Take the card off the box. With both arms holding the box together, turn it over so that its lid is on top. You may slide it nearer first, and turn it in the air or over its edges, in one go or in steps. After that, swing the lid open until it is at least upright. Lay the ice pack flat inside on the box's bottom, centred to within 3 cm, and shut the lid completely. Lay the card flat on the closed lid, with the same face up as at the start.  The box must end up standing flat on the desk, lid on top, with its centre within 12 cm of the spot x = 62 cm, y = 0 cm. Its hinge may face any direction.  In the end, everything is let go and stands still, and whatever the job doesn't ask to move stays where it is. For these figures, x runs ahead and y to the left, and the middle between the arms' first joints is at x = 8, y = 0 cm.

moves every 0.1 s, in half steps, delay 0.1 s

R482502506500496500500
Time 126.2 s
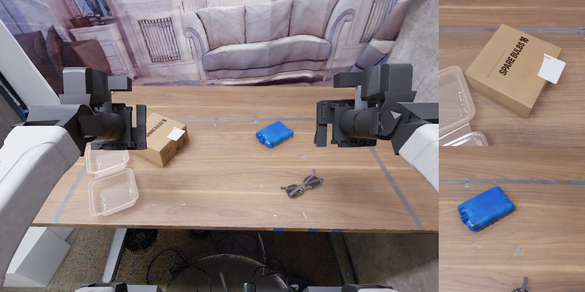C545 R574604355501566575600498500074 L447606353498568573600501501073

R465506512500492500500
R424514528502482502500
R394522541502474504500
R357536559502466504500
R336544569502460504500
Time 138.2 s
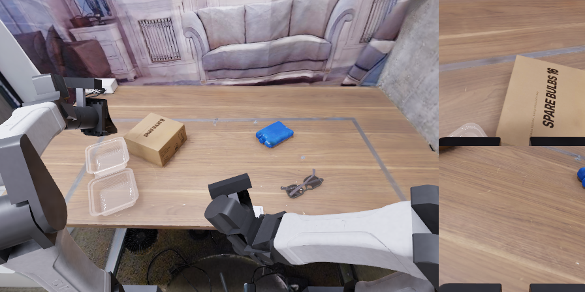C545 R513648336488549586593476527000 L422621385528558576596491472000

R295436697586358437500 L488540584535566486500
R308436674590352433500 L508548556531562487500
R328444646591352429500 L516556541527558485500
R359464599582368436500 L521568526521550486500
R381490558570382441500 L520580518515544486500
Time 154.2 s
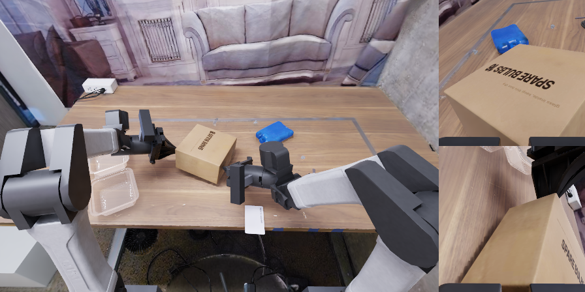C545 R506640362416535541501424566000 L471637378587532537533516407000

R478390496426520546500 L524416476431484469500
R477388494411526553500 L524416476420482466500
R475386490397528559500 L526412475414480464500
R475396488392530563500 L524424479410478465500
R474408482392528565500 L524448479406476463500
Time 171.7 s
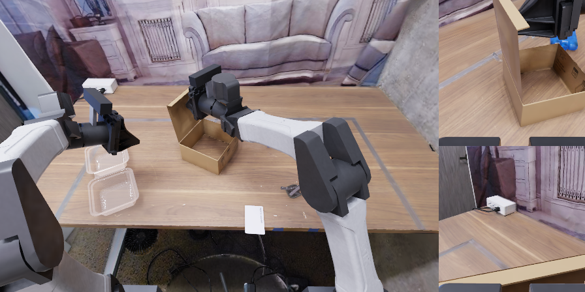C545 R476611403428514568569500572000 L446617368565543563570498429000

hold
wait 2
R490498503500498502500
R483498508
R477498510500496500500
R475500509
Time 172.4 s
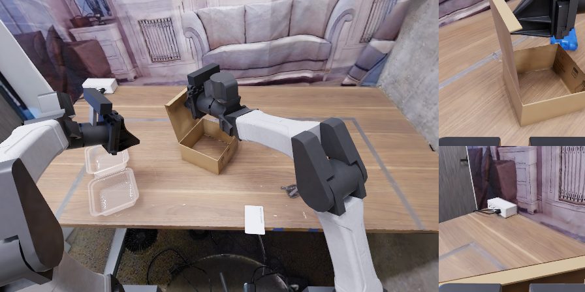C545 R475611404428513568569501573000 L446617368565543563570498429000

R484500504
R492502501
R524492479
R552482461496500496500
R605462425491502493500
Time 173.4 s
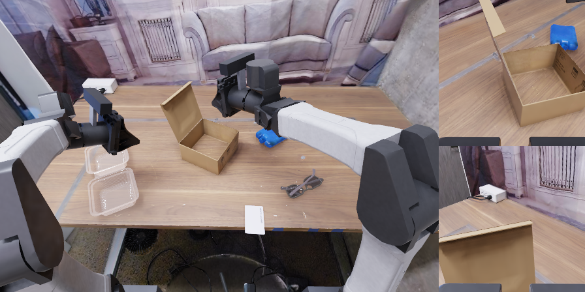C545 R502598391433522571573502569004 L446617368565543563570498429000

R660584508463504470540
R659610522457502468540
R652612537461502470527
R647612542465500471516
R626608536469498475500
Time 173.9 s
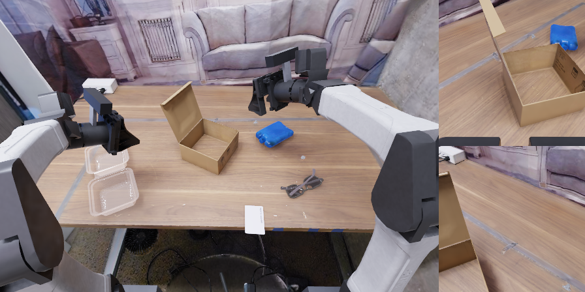C545 R536608398445545570580503560074 L446617368565542563570498429000

R609604529472498477500
R586602517476498480500
R571602511480496482500
R555592505487496487500
R547580505491498489500
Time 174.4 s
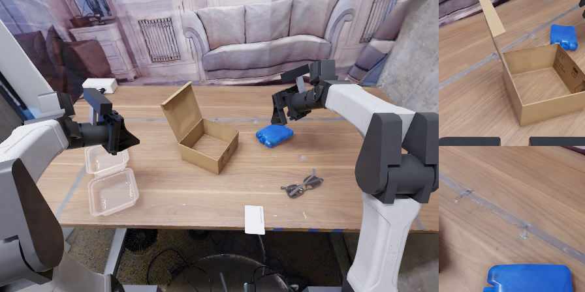C545 R556630405454564562582503557074 L446617368565542563570498429000

R533544505497498492500
R520518504501498494500
R512502503504498496500
R510498503
R510498503
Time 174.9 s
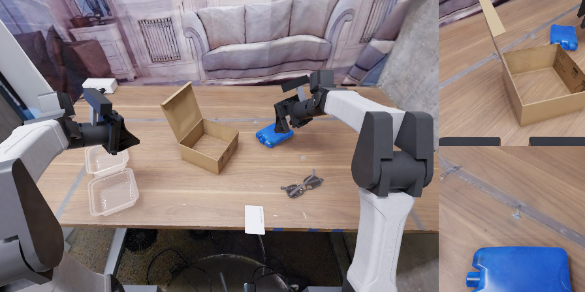C545 R560638406456568559582504558074 L446617368565542563570498429000

R510498503
R510498503
R510498503
R510498501
R508498501
R506498501
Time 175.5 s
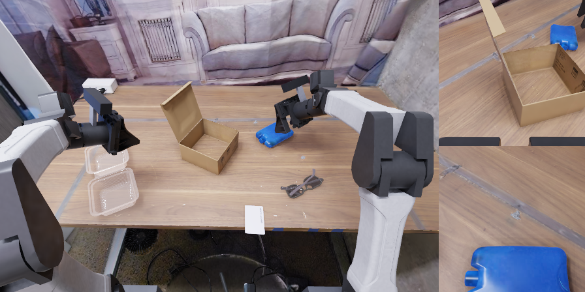C545 R561638406456568559581502558074 L446617368565542563570498429000

R504498502
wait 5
R479504532508500503500
R456508565515500507500
R416520623525500512500
R384528662532500515500
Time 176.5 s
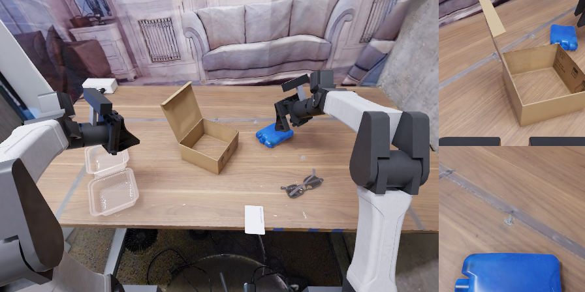C545 R560639411456565562582500558074 L446617368565542563570498429000

R377530655532500517500
R392528629528502515500
R443528568513504511500
R483524532503506506500
R512532501490506501500
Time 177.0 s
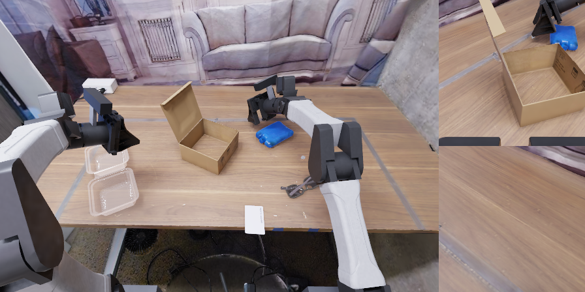C545 R540650435451552569580496560074 L446617368565542563570498429000

R517540490484506498500
R515546484480504496500
R512554477475502494500
R506544477480500496500
R502534480484500498500
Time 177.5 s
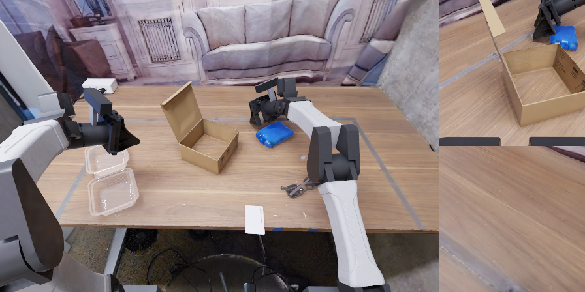C545 R543654435453557568582498558074 L446617368565542563570498429000

R500522484488500499500
R501516490492500501500
R499514494
R499514494
R499514494
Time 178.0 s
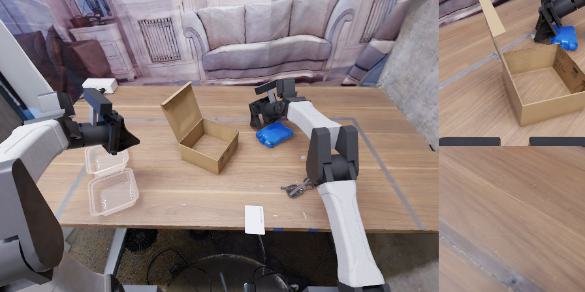C545 R543656434454560566582500558074 L446617368565542563570498429000

R499512494
R497512494
R497514494
R497514492
R499514492
R497516492
R501514488494500499500
R504512483494500499500
R512508475492500499500
R517500466492500499500
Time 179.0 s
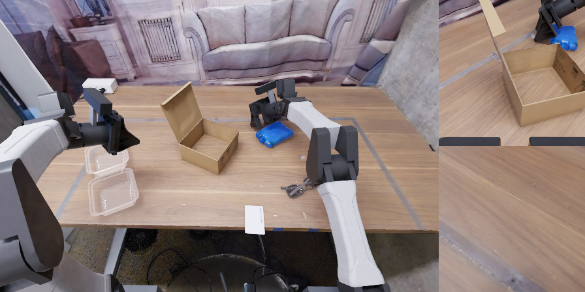C545 R543656434454560565582500558074 L446617368565542563570498429000

R520492458492492497500
R523486449490484497500
R532486437490470497500
R538486422490462497500
R556486412490456497500
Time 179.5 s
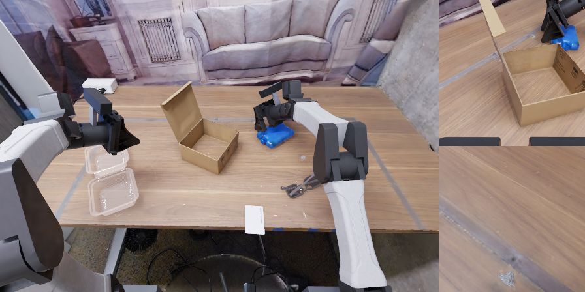C545 R547656429450562561577500563074 L446617368565542563570498429000

R569486409492456497500
R580488414492462497500
R586490417492468497500
R587492423492476499500
R585492427492482499500
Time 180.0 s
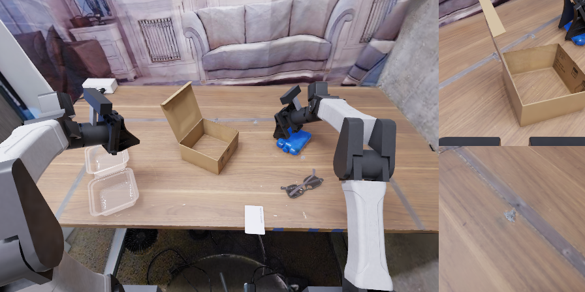C545 R564655417440564549563499578074 L446617368565542563570498429000

R591494427487494495500
R597498426485504491500
R600498420479512486500
R604500417474520481500
R606500413470526477500
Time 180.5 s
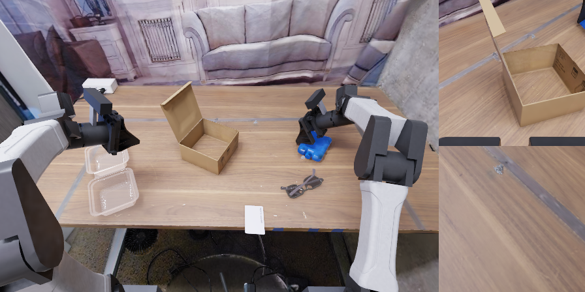C545 R583654409443567547563499578074 L446617368565542563570498429000

R603502407465530473500
R601502401463532474500
R598504398463534474500
R594506392464540478500
R589506389466544481500
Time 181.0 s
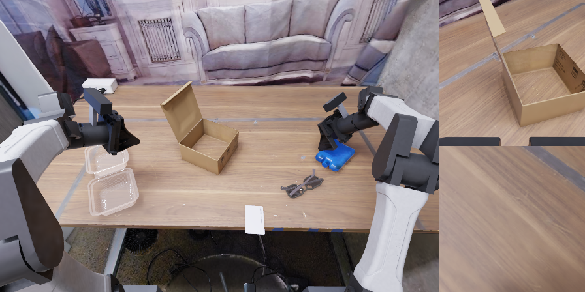C545 R602653397460579546575500566074 L446617368565542563570498429000

R585506387466556485500
R581508385467566489500
R575508384463578490500
R566508381459588490500
R554506376461590494500
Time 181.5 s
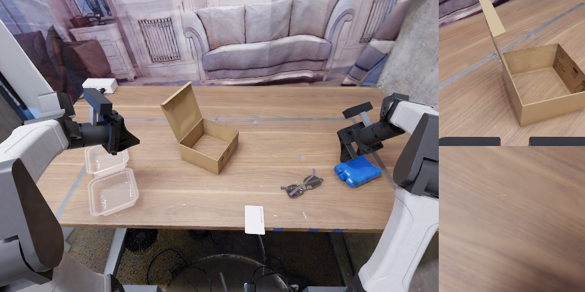C545 R618653379482589542593501537074 L446617368565542563570498429000

R542500373464588498500
R525494371472574499500
R515492372480558500500
R500490377486534499500
R495486390494516499500
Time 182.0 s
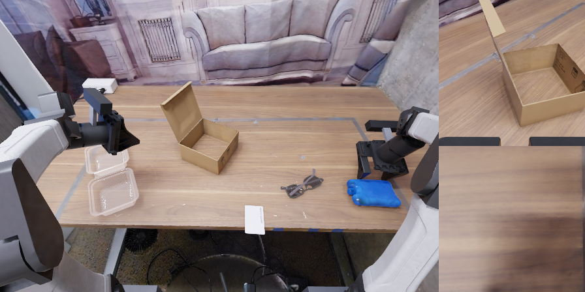C545 R625655357500596529600502494074 L446617368565542563570498429000

R493484412498500498500
R493484430502490498500
R493486448502486498500
R492488461504484498500
R491490475502486500500
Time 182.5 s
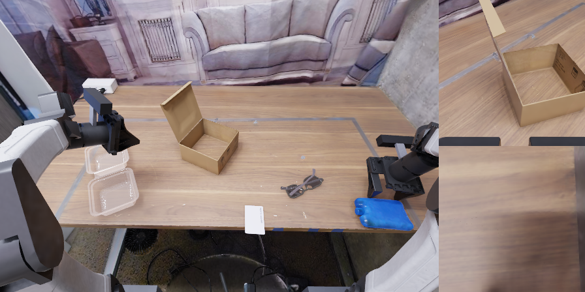C545 R625654341501596526600501492074 L446617368565542563570498429000

R490490485502490502500
R491492491502494502500
R489492491
R489492491
R489492491
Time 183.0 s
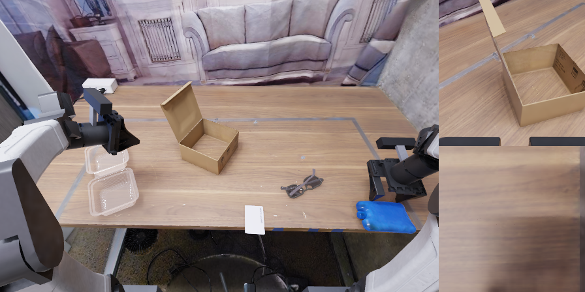C545 R626654340501596527600500496074 L446617368565542563570498429000

R489492491
R489492491
R491492491
R493494495
R494496497
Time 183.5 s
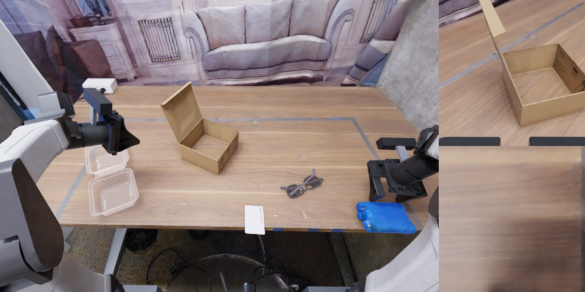C545 R625653339501596528600500497074 L446617368565542563570498429000

R494498499
R494498499
R494498499
R494498499
R494498499
R494498499
R496498498
R496500498
hold
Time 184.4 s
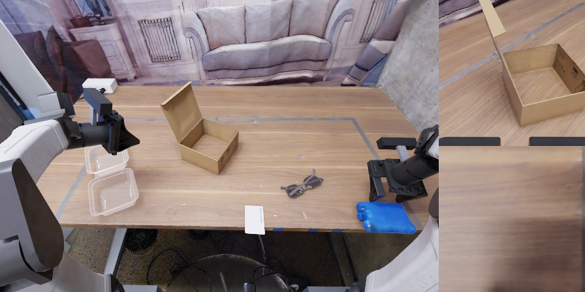C545 R625653339500596528600501497074 L446617368565542563570498429000

hold
R498500496
R497500490
R499500488
R501502486
R503502488
R503504492
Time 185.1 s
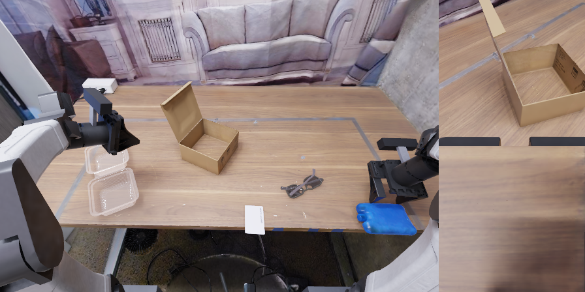C545 R624652338499596528600501497074 L446617368565542563570498429000

R503502506
R504498520
R504474520
R506450520502500498500
R508434517506502497500
R505428512510502499500
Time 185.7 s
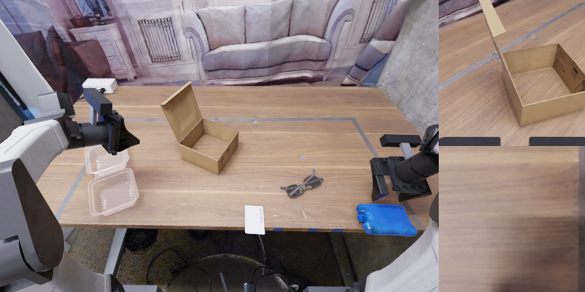C545 R624648338499596529600502497074 L446617368565542563570498429000

R497442486517510506492
R490458465524520516492
R484478421534542537500
R475494392540560556500
R474498398550582577500
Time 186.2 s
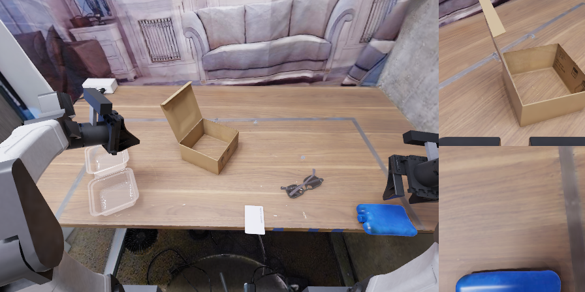C545 R623639329495591541598512484067 L446617368565542563570498429000

R474490422561592588500
R480500464568598598500
R487510489572600601500
R499528508569592592500
R515544513563584582500
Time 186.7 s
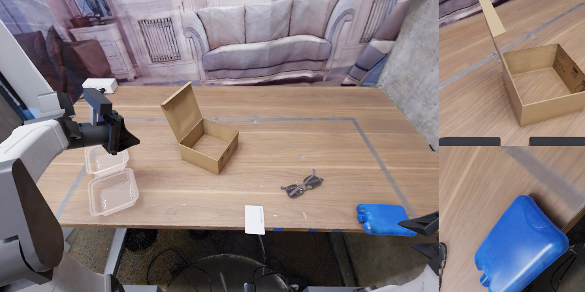C545 R618643310489566575546570445067 L446617368565542563570498429000

R527544513548564559500
R537534512538548536500
R542514514525528514500
R539502510516514500500
R531496507510506497500
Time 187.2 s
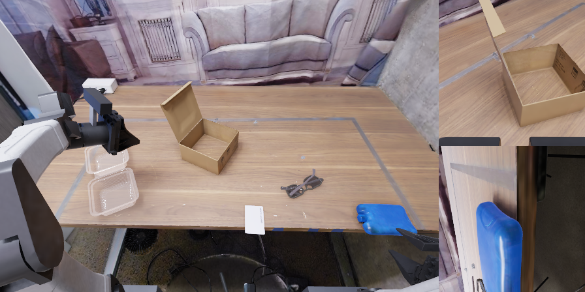C545 R618651310500544590497590456067 L446617368565542563570498429000

R522498504506504497500
R518502502
R516504502
R514504503
R512504501
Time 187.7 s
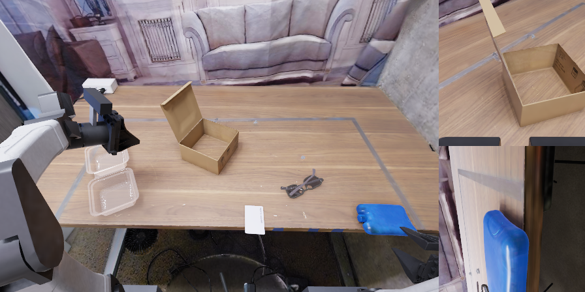C545 R620651311502541591498591459067 L446617368565542563570498429000

R512504501
R510504501
R510504501
R510504501
R510504501
R510504501
R510504501
R510502501
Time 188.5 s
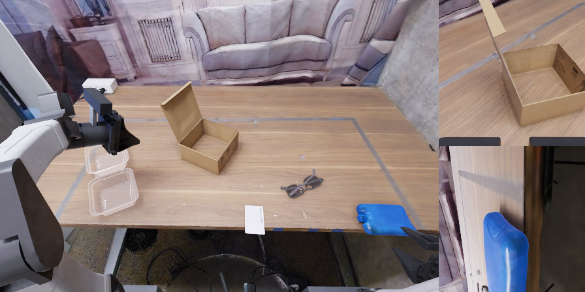C545 R620651311502541591497591459067 L446617368565542563570498429000

R508500499
R508498499
R508498499
R508500501
R508500501
R506498501
R506498499
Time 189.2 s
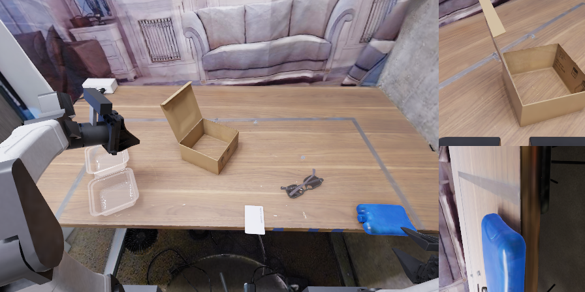C545 R620651311503541591496591459067 L446617368565542563570498429000

R506498499
R506498499
R506498499
R506498501
R504498502
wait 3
R500504504
R499508508
